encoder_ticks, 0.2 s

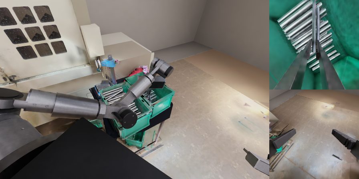R joints 114 -78 -85 -78 17 54 -8, 665 -387 -30, 76 2 -65, 0 -100 -4, 92. L joints -139 -119 90 -59 34 98 -45, 680 271 76, 26 17 -95, 55 -84 -1, 10. Torso joints 536. Base. Head 33 42. Camera 132 30 644, 62 41 -67, 54 -84 0
3341,1158,1081,1161,2246,2661,1956,92,470,691,3071,1377,2435,3165,1533,10,536,0,0,2048,2422,2525

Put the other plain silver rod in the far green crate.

3341,1158,1081,1161,2246,2661,1956,92,485,688,3074,1374,2438,3156,1530,23,536,0,0,2048,2421,2525
